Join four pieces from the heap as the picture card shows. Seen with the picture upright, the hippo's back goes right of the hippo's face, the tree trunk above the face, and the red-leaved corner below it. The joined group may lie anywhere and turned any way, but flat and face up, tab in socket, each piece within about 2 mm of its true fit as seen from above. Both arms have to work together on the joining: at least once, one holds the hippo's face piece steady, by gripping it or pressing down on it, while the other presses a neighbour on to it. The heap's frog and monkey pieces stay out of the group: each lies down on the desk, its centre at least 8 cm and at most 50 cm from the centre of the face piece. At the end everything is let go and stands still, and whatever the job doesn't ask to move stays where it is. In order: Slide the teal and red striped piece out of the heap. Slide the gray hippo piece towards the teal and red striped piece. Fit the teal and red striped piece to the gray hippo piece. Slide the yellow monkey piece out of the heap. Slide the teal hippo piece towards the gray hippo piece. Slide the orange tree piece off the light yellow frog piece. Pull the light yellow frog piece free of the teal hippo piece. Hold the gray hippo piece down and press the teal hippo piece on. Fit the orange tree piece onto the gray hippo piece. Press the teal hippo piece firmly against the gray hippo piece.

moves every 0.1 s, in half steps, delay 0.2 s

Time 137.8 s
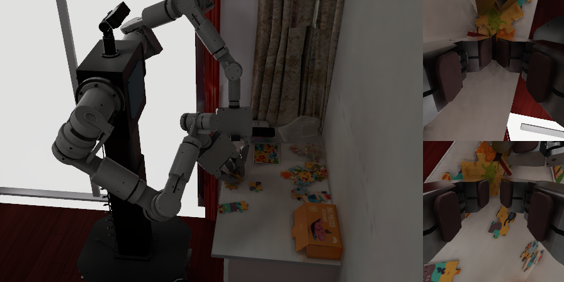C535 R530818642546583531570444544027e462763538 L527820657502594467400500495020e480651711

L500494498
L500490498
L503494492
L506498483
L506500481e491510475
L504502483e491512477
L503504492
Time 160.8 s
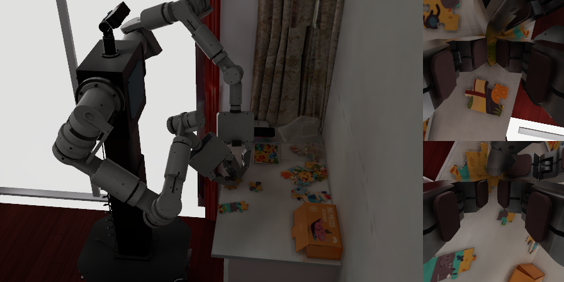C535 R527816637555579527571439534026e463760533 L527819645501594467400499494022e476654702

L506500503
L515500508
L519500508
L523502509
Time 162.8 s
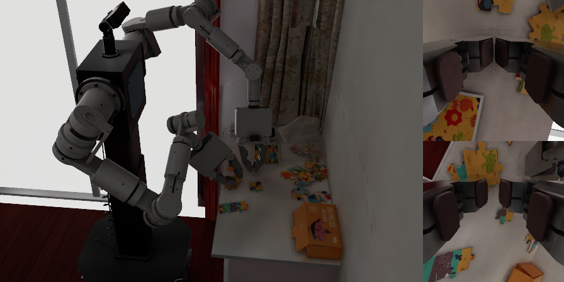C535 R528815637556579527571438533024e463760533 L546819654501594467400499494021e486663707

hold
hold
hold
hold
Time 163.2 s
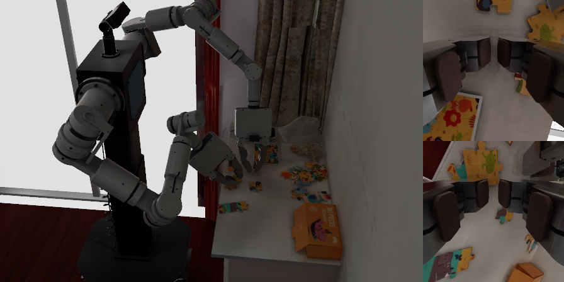C535 R528815637556579527571438533023e463760533 L546819654501594467400499494022e486663707

hold
hold
hold
hold
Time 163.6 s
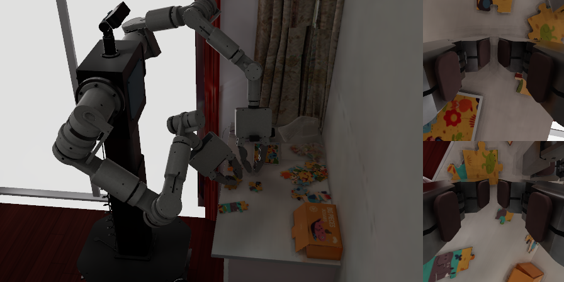C535 R528815637556579527571438533023e463760533 L546819654501594467400499494022e486663707

hold
hold
hold
hold
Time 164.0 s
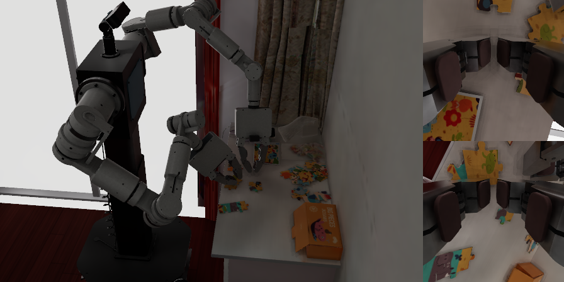C535 R528815637556579527571438533024e463760533 L546819654501594467400499494020e486663707

hold
hold
hold
hold
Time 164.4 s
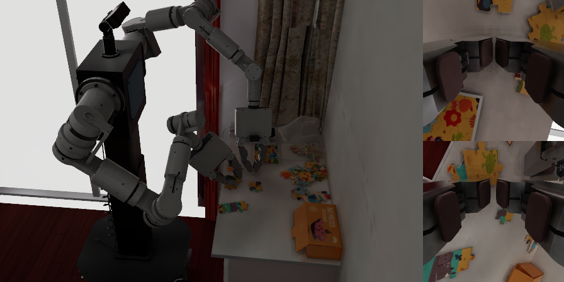C535 R528815637556579527571438533025e463760533 L546819654501594467400499494019e486663707

hold
hold
hold
hold
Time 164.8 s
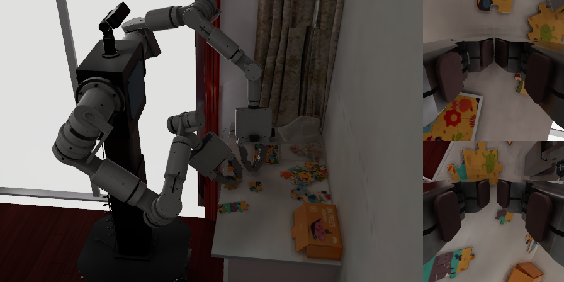C535 R528815637556579527571438533026e463760533 L546819654501594467400499494020e486663707

hold
hold
hold
hold
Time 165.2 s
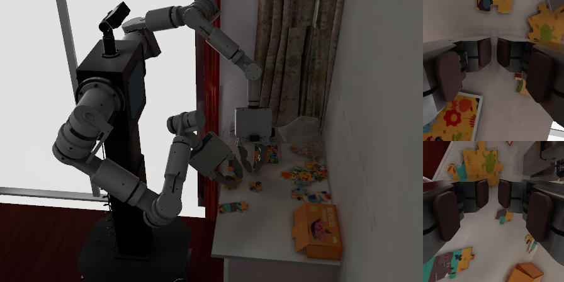C535 R528815637556579527571438533027e463760533 L546819654501594467400499494022e486663707

hold
hold
hold
hold
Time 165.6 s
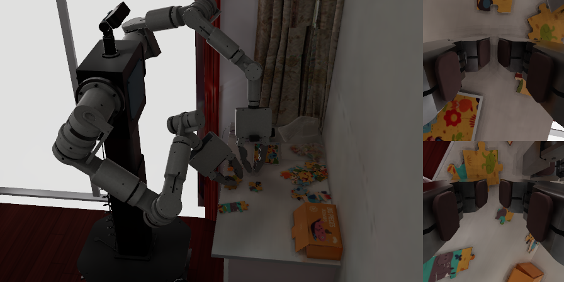C535 R528815637556579527571438533028e463760533 L546819654501594467400499494022e486663707

hold
hold
hold
hold
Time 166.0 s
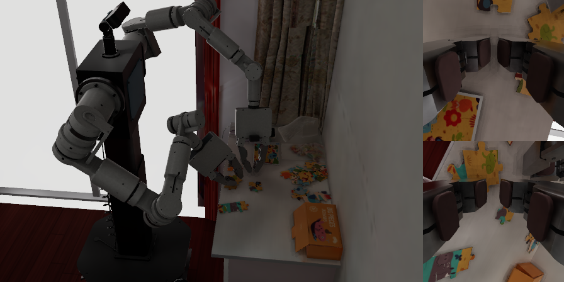C535 R528815637556579527571438533029e463760533 L546819654501594467400499494020e486663707

hold
hold
hold
hold
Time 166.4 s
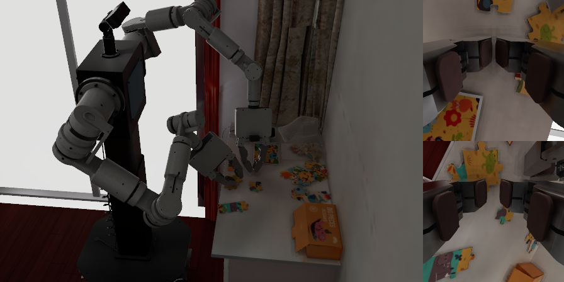C535 R528815637556579527571438533028e463760533 L546819654501594467400499494019e486663707

hold
hold
hold
hold
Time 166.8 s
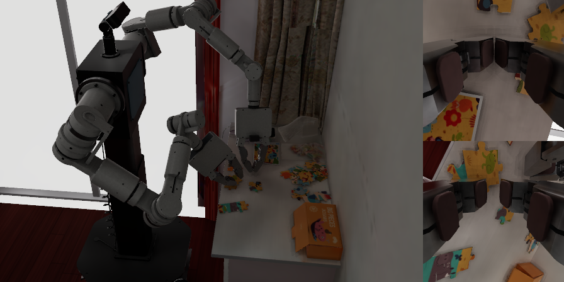C535 R528815637556579527571438533028e463760533 L546819654501594467400499494020e486663707

hold
hold
hold
hold
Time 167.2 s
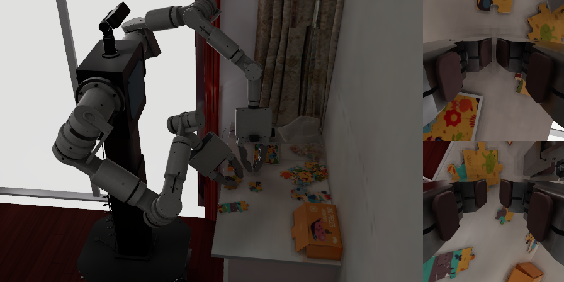C535 R528815637556579527571438533027e463760533 L546819654501594467400499494022e486663707

hold
hold
hold
hold
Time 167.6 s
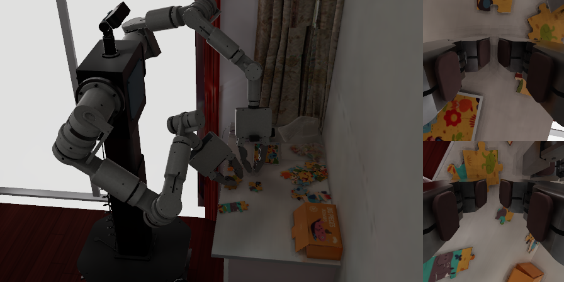C535 R528815637556579527571438533026e463760533 L546819654501594467400499494022e486663707

hold
hold
hold
hold
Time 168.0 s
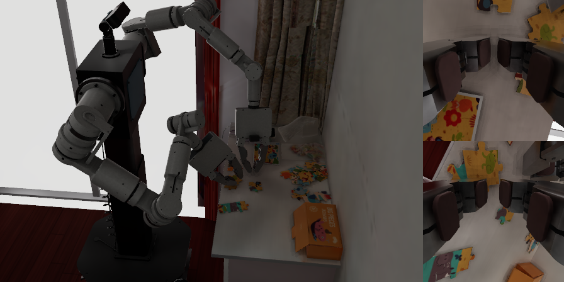C535 R528815637556579527571438533025e463760533 L546819654501594467400499494021e486663707

hold
hold
hold
hold
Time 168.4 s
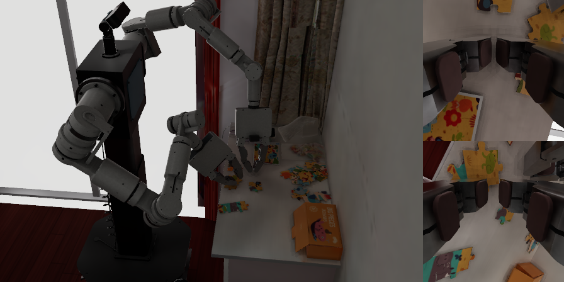C535 R528815637556579527571438533024e463760533 L546819654501594467400499494019e486663707

hold
hold
hold
hold
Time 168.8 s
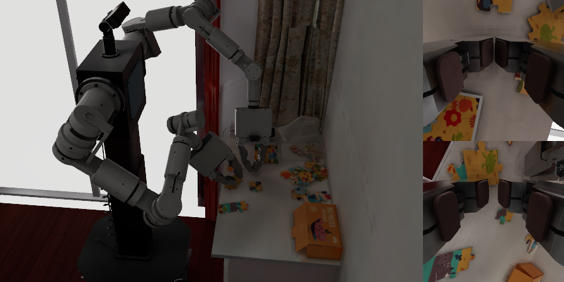C535 R528815637556579527571438533023e463760533 L546819654501594467400499494020e486663707

hold
hold
hold
hold
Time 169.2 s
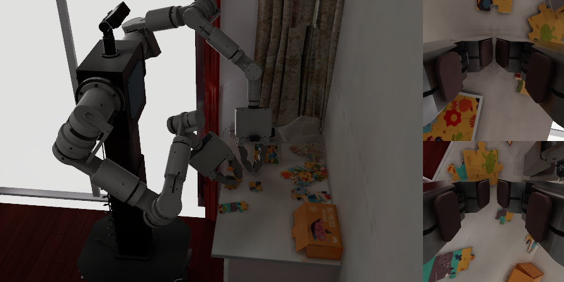C535 R528815637556579527571438533024e463760533 L546819654501594467400499494021e486663707

hold
hold
hold
hold
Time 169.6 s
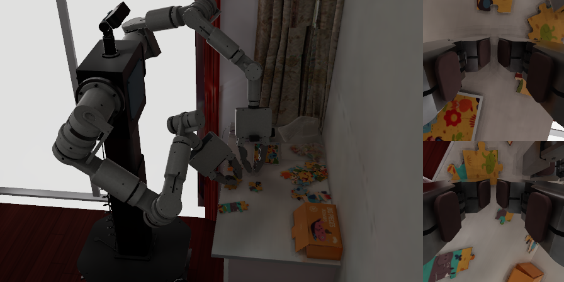C535 R528815637556579527571438533024e463760533 L546819654501594467400499494022e486663707

hold
hold
hold
hold
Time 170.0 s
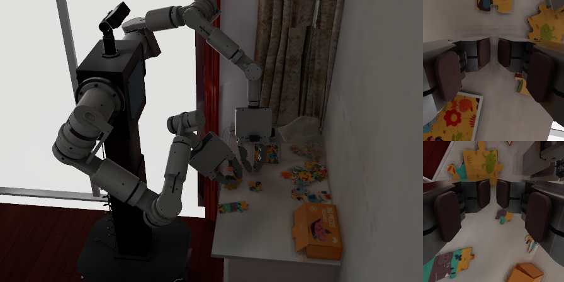C535 R528815637556579527571438533025e463760533 L546819654501594467400499494021e486663707

hold
hold
hold
hold
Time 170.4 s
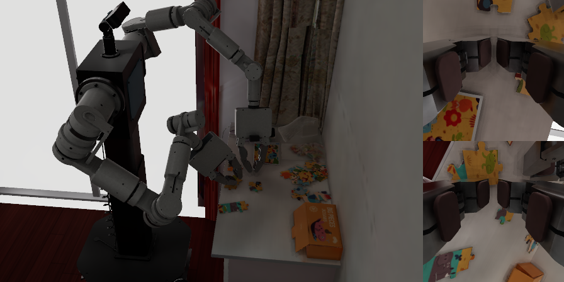C535 R528815637556579527571438533026e463760533 L546819654501594467400499494020e486663707

hold
hold
hold
hold
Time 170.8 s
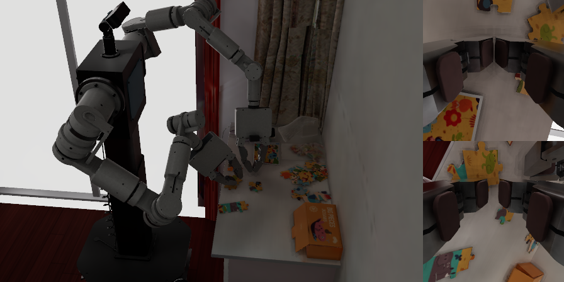C535 R528815637556579527571438533027e463760533 L546819654501594467400499494020e486663707

hold
hold
hold
hold
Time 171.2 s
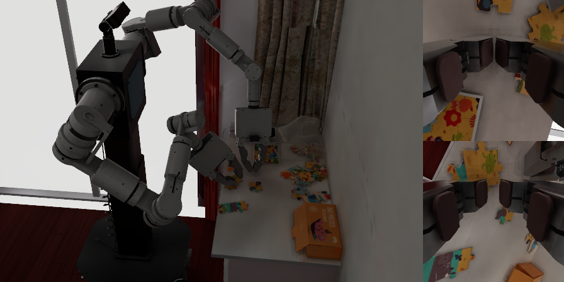C535 R528815637556579527571438533028e463760533 L546819654501594467400499494021e486663707

hold
hold
hold
hold
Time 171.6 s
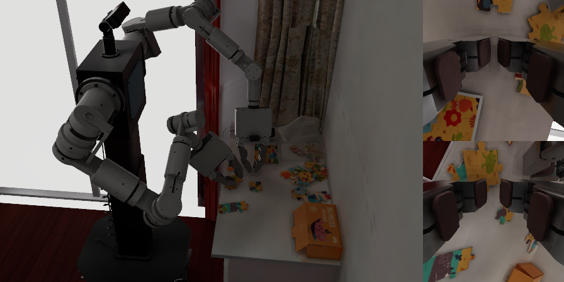C535 R528815637556579527571438533029e463760533 L546819654501594467400499494022e486663707

hold
hold
hold
hold
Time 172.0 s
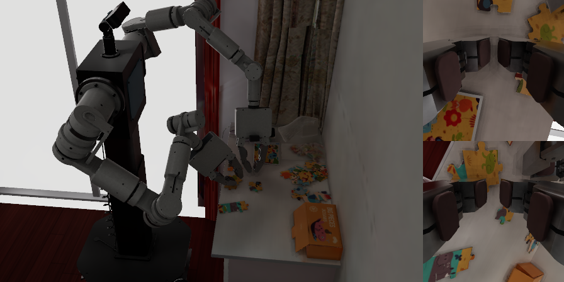C535 R528815637556579527571438533028e463760533 L546819654501594467400499494021e486663707

hold
hold
hold
hold
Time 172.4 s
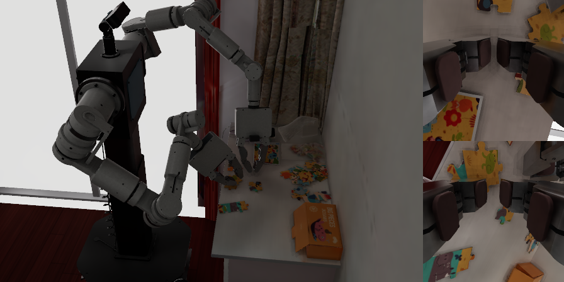C535 R528815637556579527571438533028e463760533 L546819654501594467400499494020e486663707

hold
hold
hold
hold
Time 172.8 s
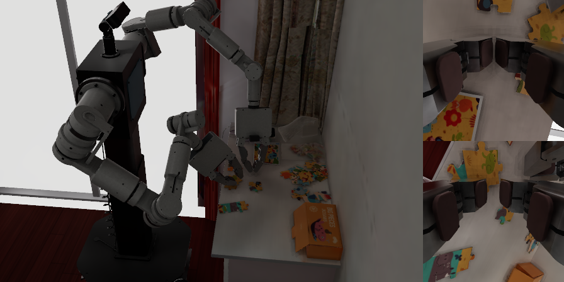C535 R528815637556579527571438533027e463760533 L546819654501594467400499494019e486663707

hold
hold
hold
hold
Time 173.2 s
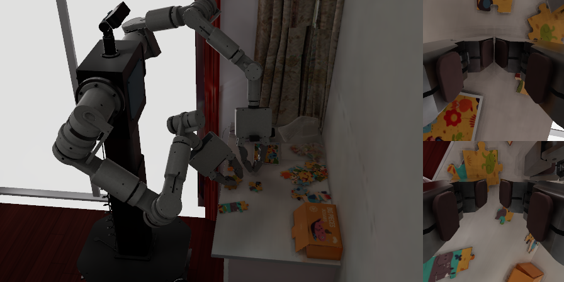C535 R528815637556579527571438533026e463760533 L546819654501594467400499494020e486663707

hold
hold
hold
hold
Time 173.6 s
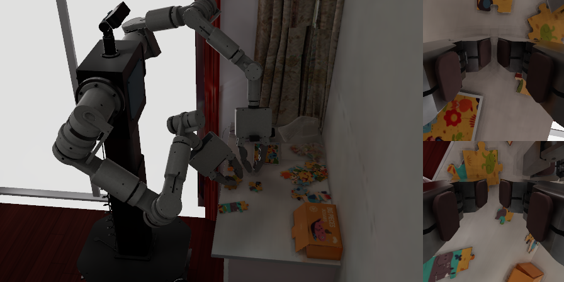C535 R528815637556579527571438533025e463760533 L546819654501594467400499494022e486663707

hold
hold
hold
hold
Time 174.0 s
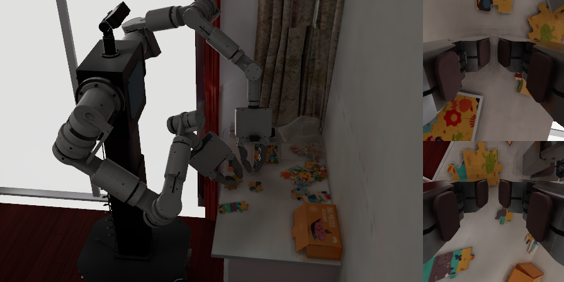C535 R528815637556579527571438533024e463760533 L546819654501594467400499494022e486663707

hold
hold
hold
hold
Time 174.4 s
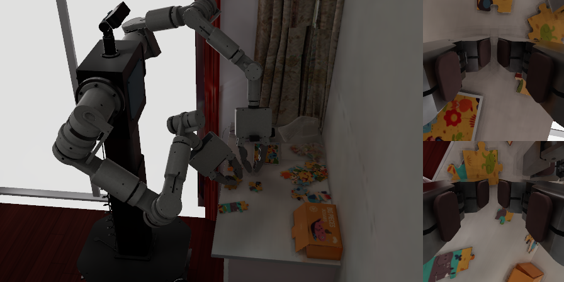C535 R528815637556579527571438533023e463760533 L546819654501594467400499494020e486663707

hold
hold
hold
hold
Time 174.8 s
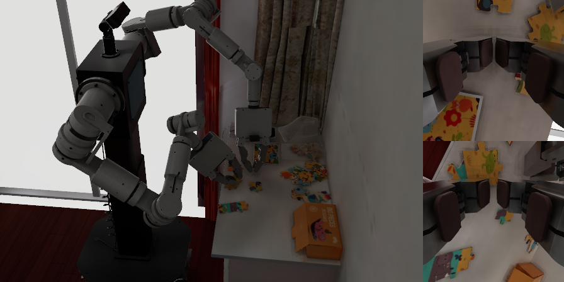C535 R528815637556579527571438533023e463760533 L546819654501594467400499494019e486663707

hold
hold
hold
hold
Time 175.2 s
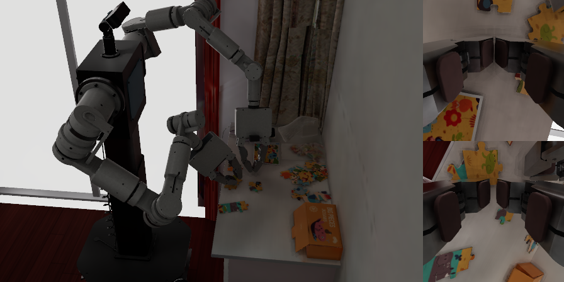C535 R528815637556579527571438533025e463760533 L546819654501594467400499494020e486663707

hold
hold
hold
hold
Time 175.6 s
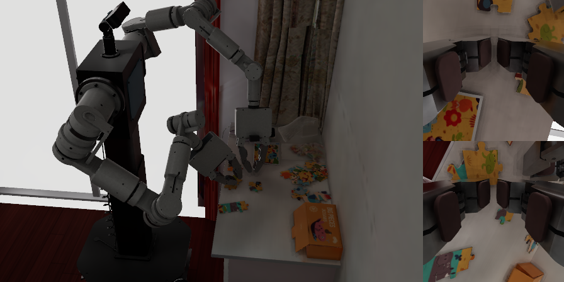C535 R528815637556579527571438533026e463760533 L546819654501594467400499494022e486663707

hold
hold
hold
hold
